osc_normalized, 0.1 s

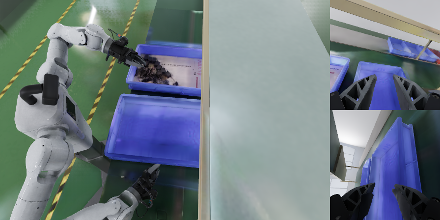R 369 -308 179, 77 52 -37, -16 -40 -90, 36. L 423 124 442, 75 -56 -35, -47 -83 31, 27. Camera 355 -491 1038, 14 49 -86, 96 -28 0

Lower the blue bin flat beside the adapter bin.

done
